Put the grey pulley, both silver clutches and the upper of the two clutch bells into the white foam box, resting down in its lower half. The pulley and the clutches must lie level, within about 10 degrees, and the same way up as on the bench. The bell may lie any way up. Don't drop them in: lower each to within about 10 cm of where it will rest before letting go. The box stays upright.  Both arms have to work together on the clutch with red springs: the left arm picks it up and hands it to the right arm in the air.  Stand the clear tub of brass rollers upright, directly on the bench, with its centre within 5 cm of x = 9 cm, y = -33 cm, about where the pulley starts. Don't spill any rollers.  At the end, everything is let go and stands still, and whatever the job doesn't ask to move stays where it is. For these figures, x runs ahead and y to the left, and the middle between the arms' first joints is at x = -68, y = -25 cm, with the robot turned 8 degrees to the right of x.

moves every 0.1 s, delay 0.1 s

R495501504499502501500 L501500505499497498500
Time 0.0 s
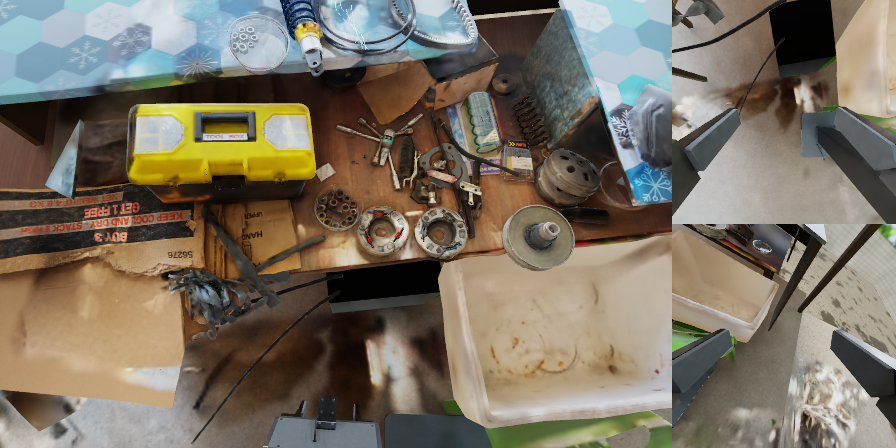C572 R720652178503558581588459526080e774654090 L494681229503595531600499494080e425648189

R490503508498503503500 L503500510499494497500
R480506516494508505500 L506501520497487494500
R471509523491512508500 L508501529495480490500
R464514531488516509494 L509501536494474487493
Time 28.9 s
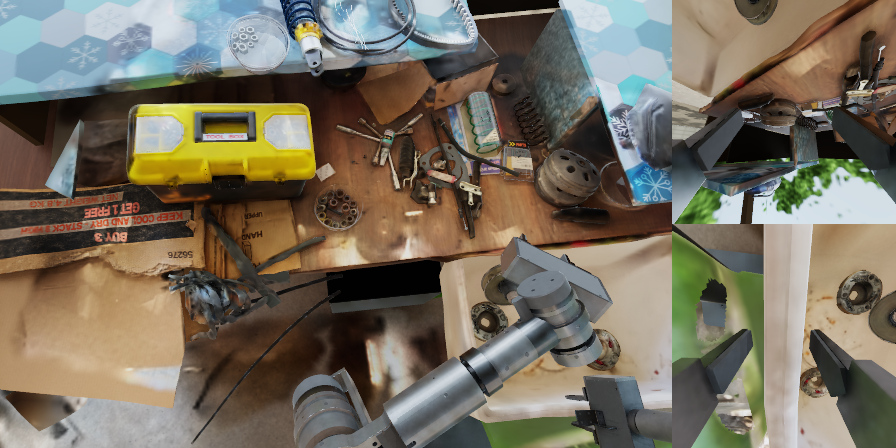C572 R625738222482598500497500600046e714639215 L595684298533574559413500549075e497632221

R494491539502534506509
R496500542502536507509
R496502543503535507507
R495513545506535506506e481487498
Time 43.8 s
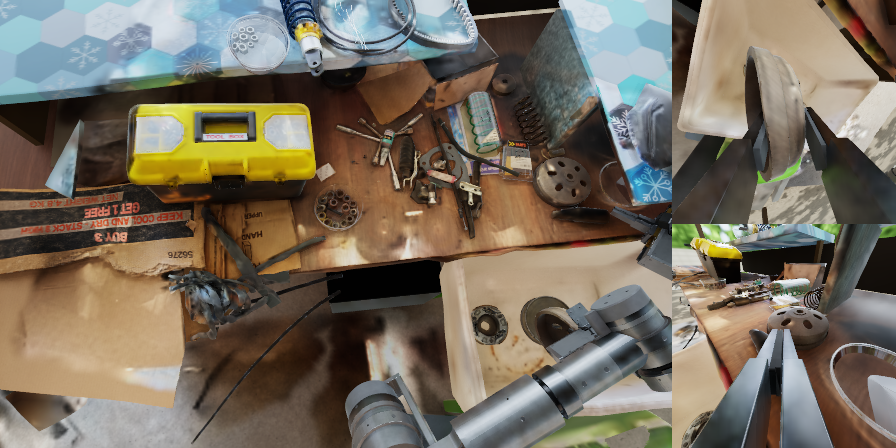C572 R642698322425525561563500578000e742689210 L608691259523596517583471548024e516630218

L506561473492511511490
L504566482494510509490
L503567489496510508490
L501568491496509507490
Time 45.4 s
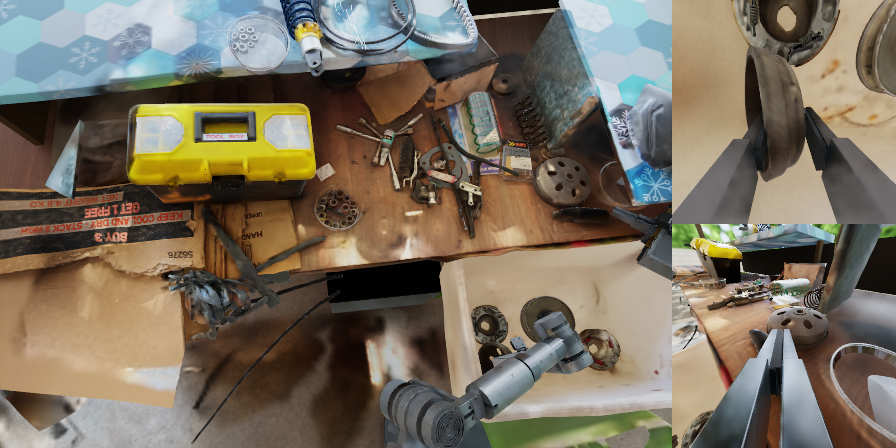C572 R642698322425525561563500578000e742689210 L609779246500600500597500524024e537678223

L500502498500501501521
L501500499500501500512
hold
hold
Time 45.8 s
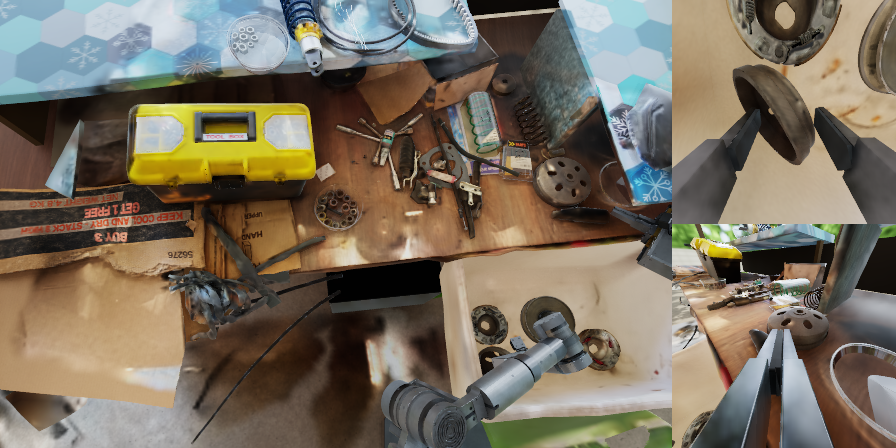C572 R642698322425525561563500578000e742689210 L610780246500600500597500523044e538678223

hold
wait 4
L500494500
L500487500
L500471501500499500506
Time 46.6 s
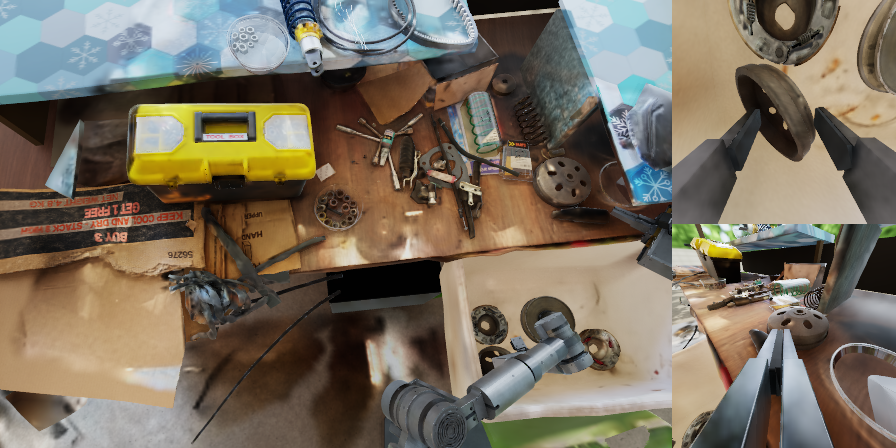C572 R642698322425525561563500578000e742689210 L610778246499600500597501522044e538677223

L500457500500500500506
L499445503501491497506
L497439505502482494500
L494444507503476491500
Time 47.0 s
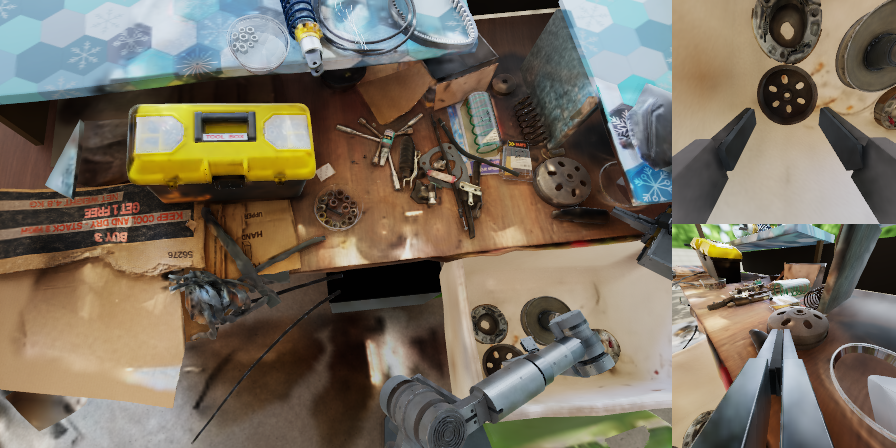C572 R642698322425525561563500578000e742689210 L610759246502600500595498532053e533666224

L493451507504470489500
L492453507504469489500
L491454506503470489500
L491455507503470489500
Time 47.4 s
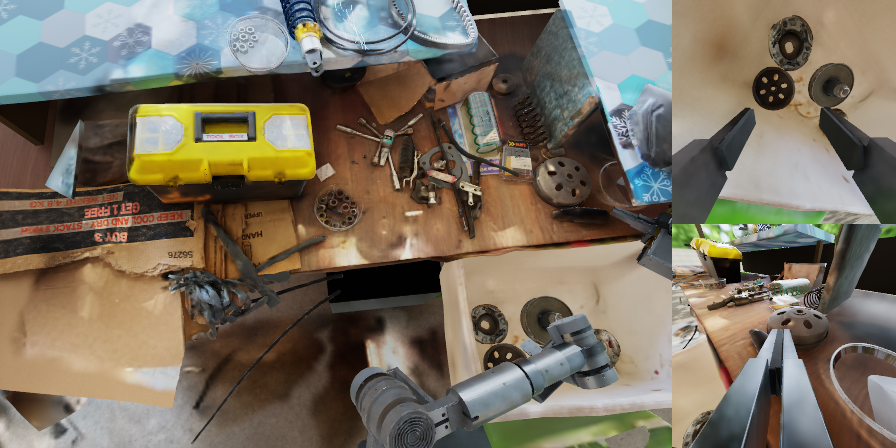C572 R642698322425525561563500578000e742689210 L608739247516598508569483570054e519651226

L491455507503469490500
L486454509503470490500
L481454511503470489500
L469455517503470488500
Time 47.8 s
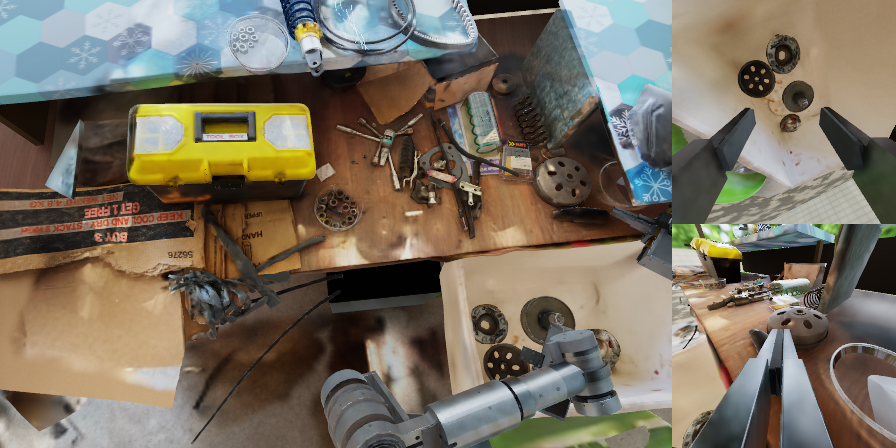C572 R642698322425525561563500578000e742689210 L603721250525595521525473593054e506636223

L460457522503471488500
L451465526501475489500
L444472529500480489500
L440479531500483490494
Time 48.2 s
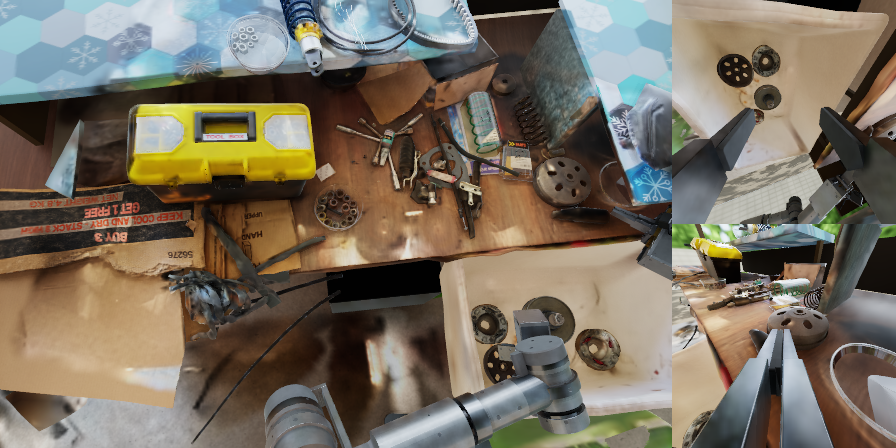C572 R642698322425525561563500578000e742689210 L587704259530589534483470594054e487627217

L439485531500486491494
L439487531499486491500
L439489530499486491500
L439489530499487491495
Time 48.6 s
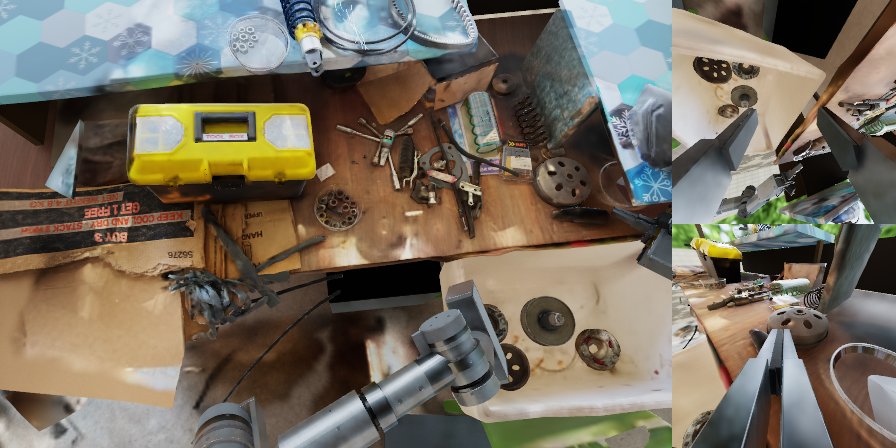C572 R642698322425525561563500578000e742689210 L563698273534585540460474588049e463631212

L439489530499487491495
L439489531499486490500
L439489530499486490500
L439490530499487491495
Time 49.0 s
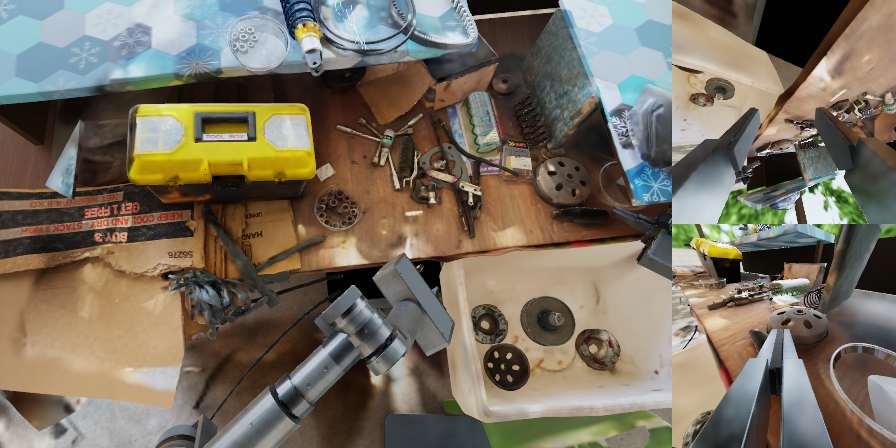C572 R642698322425525561563500578000e742689210 L535692288537581547438484577045e444639205

L439490530499487491495
L439490530499486491495
L439490529500487492500
L447491526500489493500
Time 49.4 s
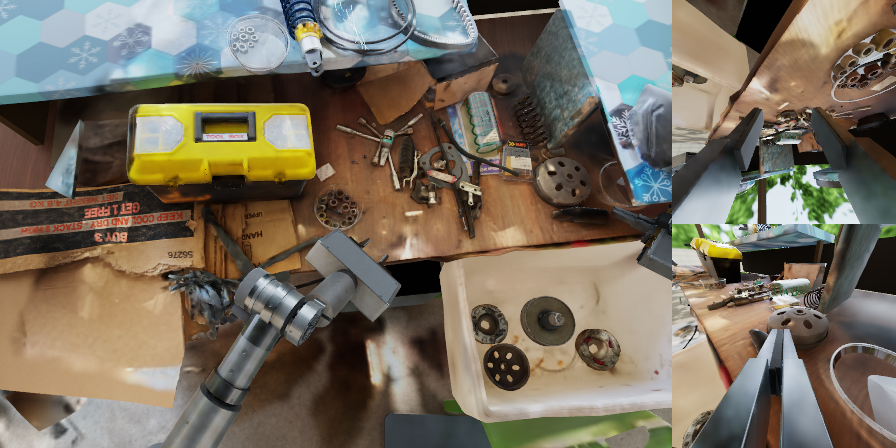C572 R642698322425525561563500578000e742689210 L513689300537577552425492566039e435645200

L455492522499490493500
L468495515499493495500
L481497509500496498500
L491499504
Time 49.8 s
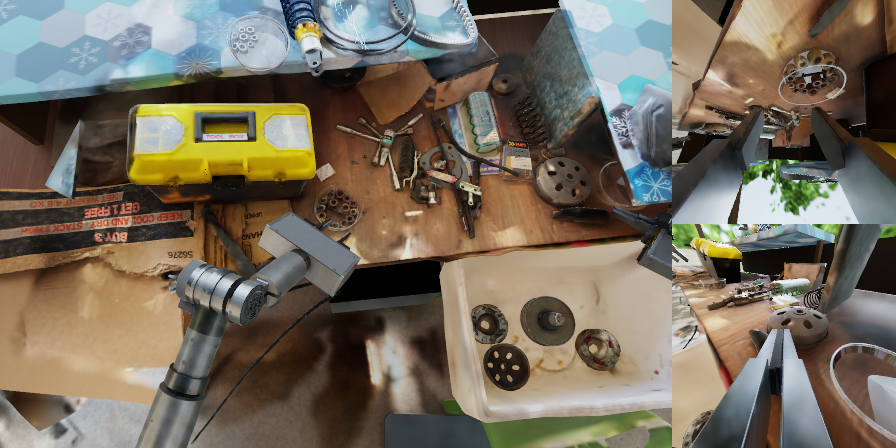C572 R642698322425525561563500578000e742689210 L497686309537575555418499557039e432648198

L498500501
hold
hold
L503503503
L507506507
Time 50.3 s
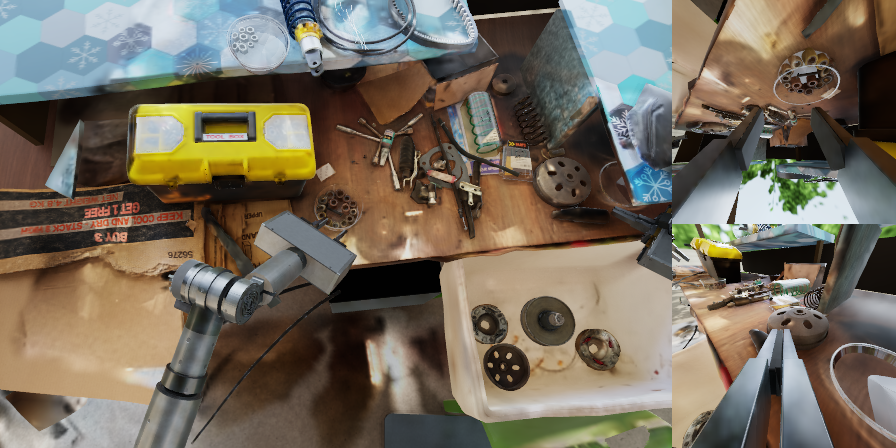C572 R642698322425525561563500578000e742689210 L496686309537575556417499556039e433649199

L516513514500500500492
L523519520500500500492
L525528522499500500493
L525533522499500500495
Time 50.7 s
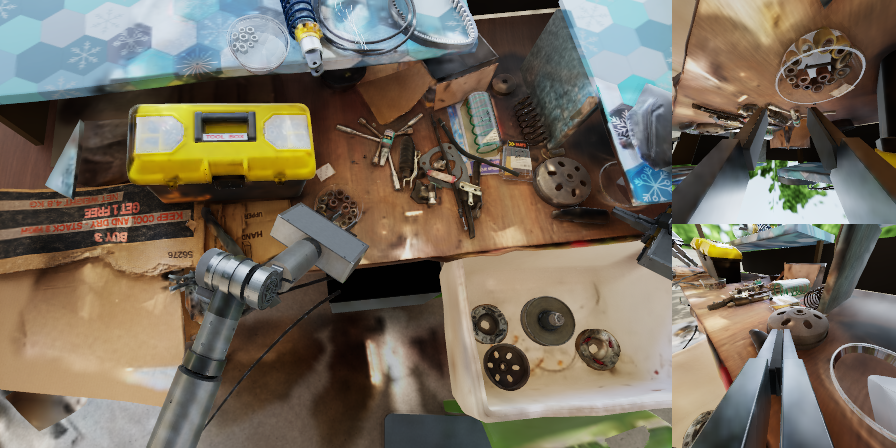C572 R642698322425525561563500578000e742689210 L503691316537574556417499556031e437650203

L516532514
L508529506
L502522502
L501516499
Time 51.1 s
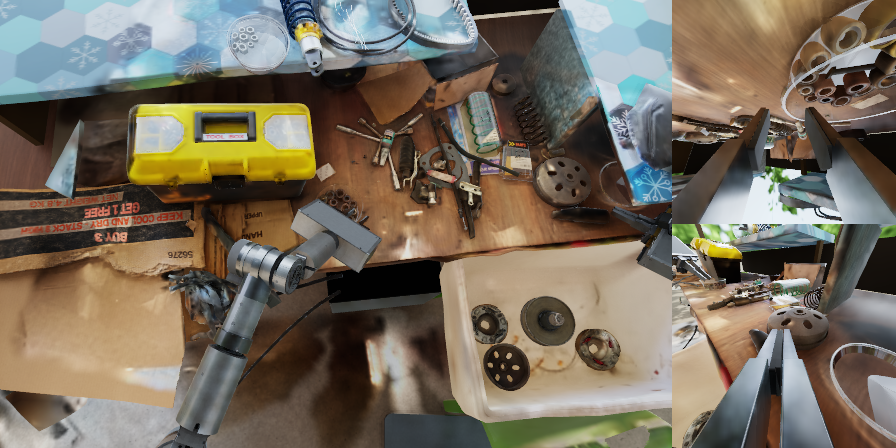C572 R642698322425525561563500578000e742689210 L509703321537574556417500556029e441654209

L500508499500500500471
L499503500500500500471
L499501500500500500491
hold
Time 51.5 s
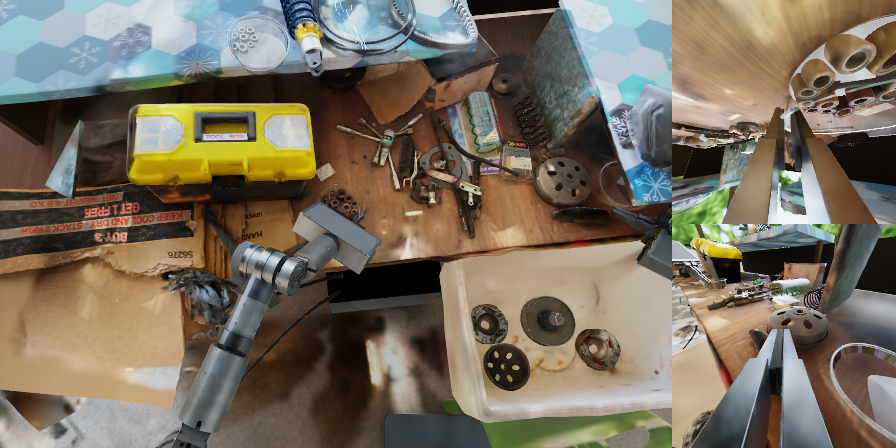C572 R642698322425525561563500578000e742689210 L509705321537574556417499556004e441655209

hold
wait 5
L501493500
L502486499
L508472497
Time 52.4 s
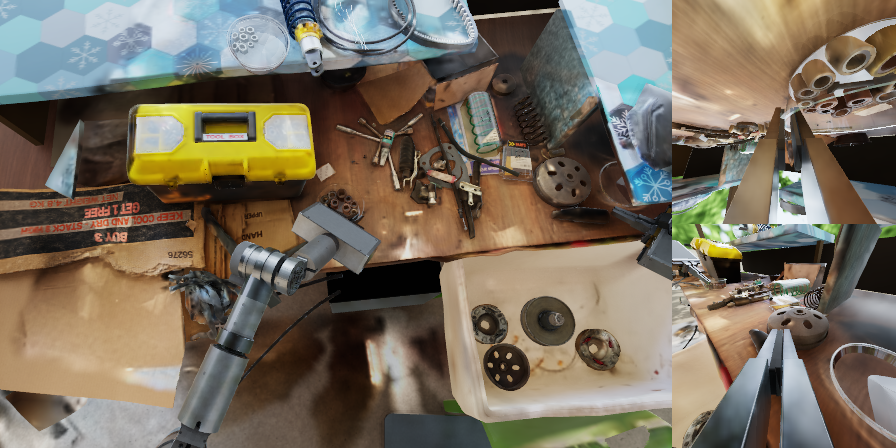C572 R642698322425525561563500578000e742689210 L509705321537574556417500556004e441654209

L515461496500501500497
L539469494501504500497
L559482492501506500497
L567491490501507501497
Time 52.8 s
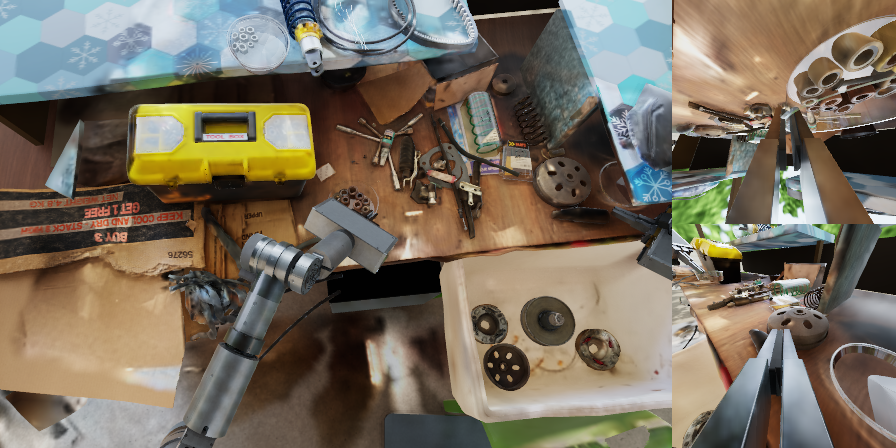C572 R642698322425525561563500578000e742689210 L519695318538575554418501557003e446649211

L568493491501507501497
L569495492500507501497
L569497496501506501497
L570499499501507501497
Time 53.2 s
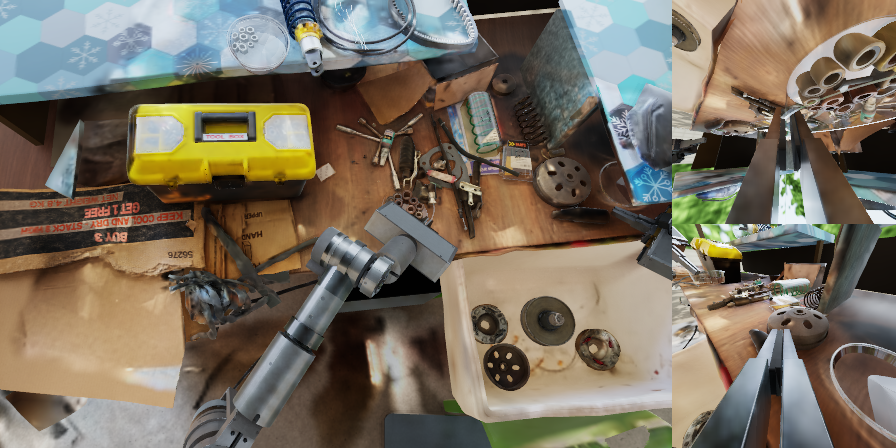C572 R642698322425525561563500578000e742689210 L547693314542575550423501564003e460644217

L570501501500507501497
L571503504500507501497
L570505506501507500497
L570507506501506500497
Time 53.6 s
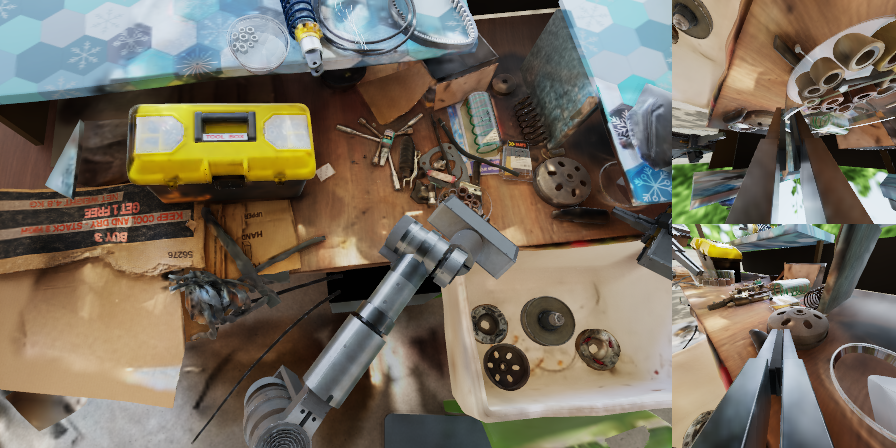C572 R642698322425525561563500578000e742689210 L575691315547575548429500570003e482644224

L569508506500506501497
L554518506500505501497
L540528506500503500497
L521527503
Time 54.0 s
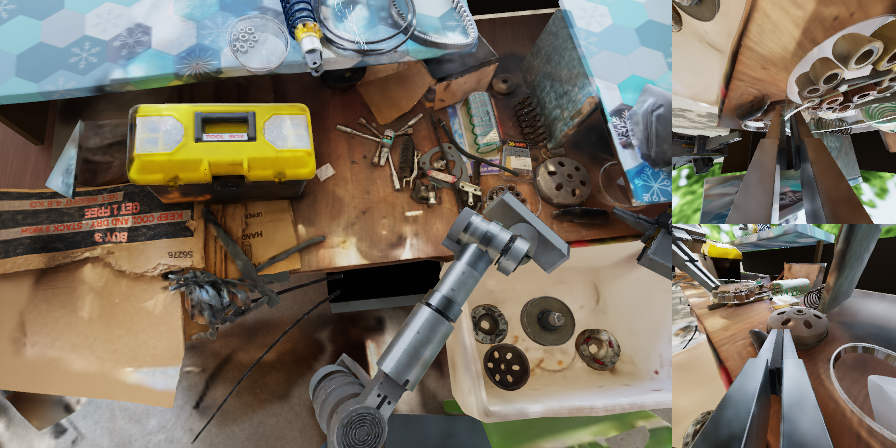C572 R642698322425525561563500578000e742689210 L601698318550574544434500575003e504650228

L508521501
L502516500
L501512500
L500506500
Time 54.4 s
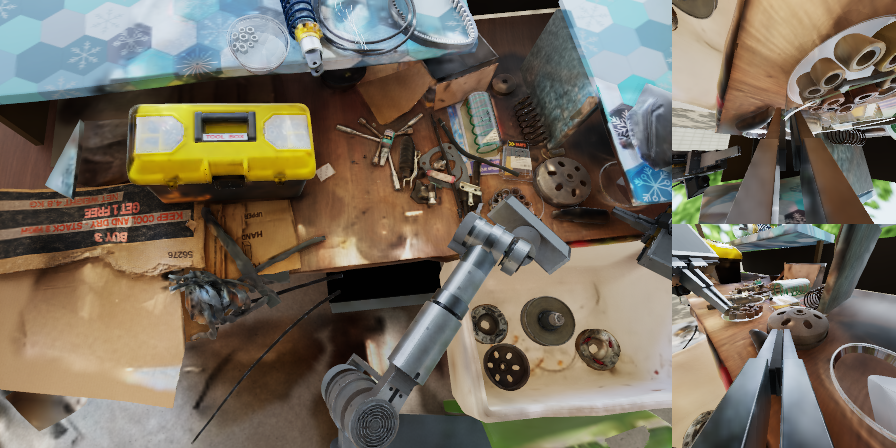C572 R642698322425525561563500578000e742689210 L604704318551574544435500576003e508655229

L500502500
hold
hold
L500501499500500500519
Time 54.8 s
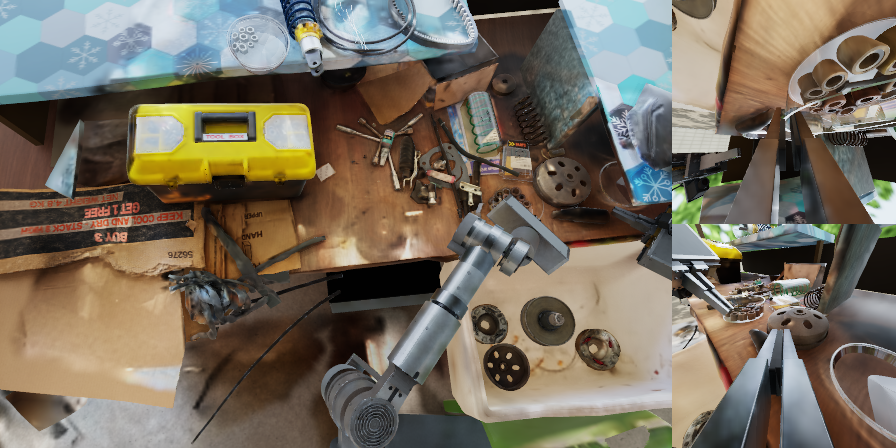C572 R642698322425525561563500578000e742689210 L604704318551574544435500576003e508655229

L500501499500500500519
L500500500500500501507
hold
hold
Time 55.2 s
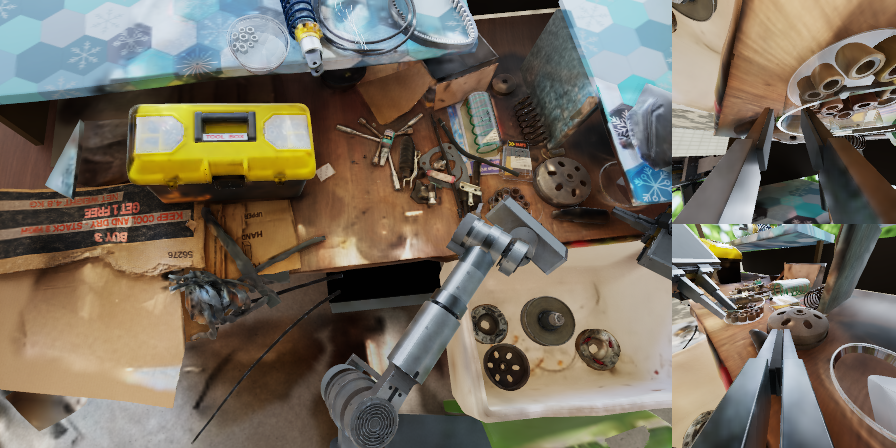C572 R642698322425525561563500578000e742689210 L604706318550574544434500575022e508656229

hold
L500495500
L500490500
L498478499
L496468497
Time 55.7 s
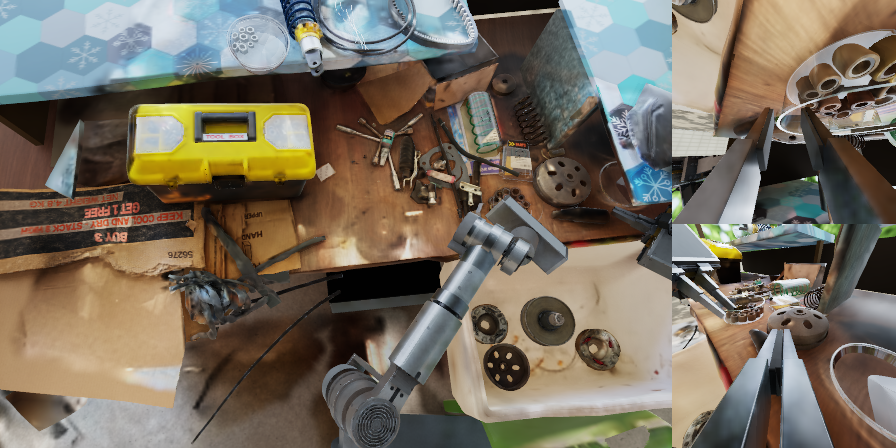C572 R642698322425525561563500578000e742689210 L603704318550575543434500575022e507654229

L483466486501500500510
L471468475501500500510
L467472478501500500509
L471476482501500500506
